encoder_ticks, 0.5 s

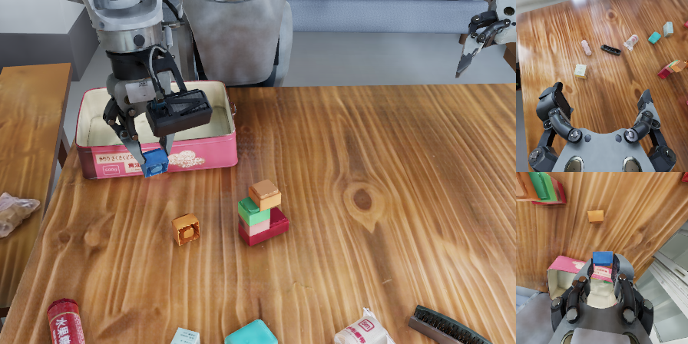R joints -28 -58 21 -94 -34 32 83, 431 -111 106, 16 7 -98, 42 -91 1, 32. L joints 83 -84 -116 -117 62 -35 -69, 457 343 215, 78 -22 -59, -29 -96 -2, 121. Camera 992 -11 524, -78 6 -63, 6 100 1
1730,1391,2281,979,1666,2409,2989,32,2997,1097,730,720,2750,1652,1261,121

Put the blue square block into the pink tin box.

1612,1621,2242,663,1656,2572,2785,18,2997,1097,730,720,2750,1652,1261,121
